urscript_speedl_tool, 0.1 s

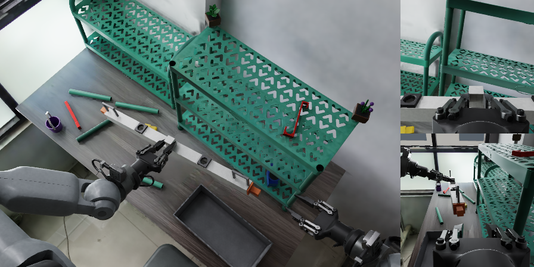R 254 988 261, -65 41 64, 68 -3 73, 45. L -93 1041 469, 57 33 76, 82 -18 -54, 26. Camera 1320, 0 90 43, 100 0 0

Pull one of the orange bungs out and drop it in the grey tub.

speedl(in_tool([-0.046, -0.016, 0.089, 0.24, -0.07, -0.12]), a=5) # right
rq_move(129) # right
speedl(in_tool([-0.087, -0.005, 0.032, -0.05, 0.07, -0.23]), a=5) # left
rq_move(255) # left
